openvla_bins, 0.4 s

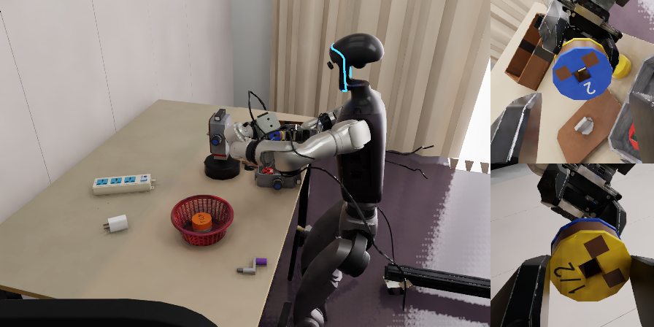R 108 -87 1293, -57 6 -82, 4 -99 -10, 39. L 71 -86 1234, 56 -5 82, 38 90 -20, 46. Camera 756, 0 -86 -51

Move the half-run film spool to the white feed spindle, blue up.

128 128 128 128 128 128 0 128 129 128 128 128 127 141
